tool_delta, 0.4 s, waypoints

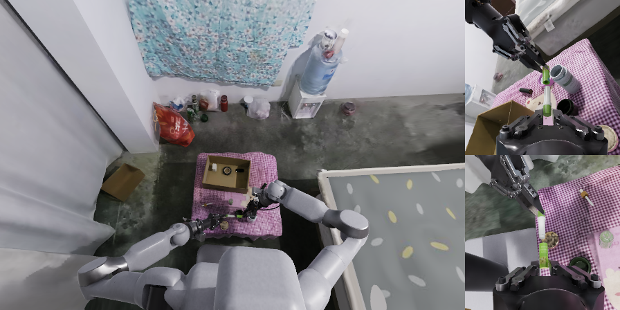R 87 1267 265, -52 82 -25, 7 34 94, 14. L -11 1270 265, 74 54 40, -5 64 -76, 13. Camera 1446, 2 89 46, 100 -2 0

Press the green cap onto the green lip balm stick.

R509499506500500500486 L507499508500501499487
